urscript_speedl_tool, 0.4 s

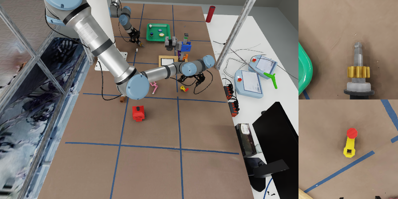R 254 885 806, -35 87 33, -62 5 -78, 48. L -110 976 1404, 36 90 24, -65 43 -62, 27. Camera 1005, 1 82 57, 100 -1 0

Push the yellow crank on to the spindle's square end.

speedl(in_tool([0.020, -0.015, 0.001, 0.04, 0.12, 0.11]), a=5) # right
rq_move(114) # right
speedl(in_tool([0.000, 0.000, 0.000, 0.00, 0.00, 0.00]), a=5) # left
rq_move(255) # left
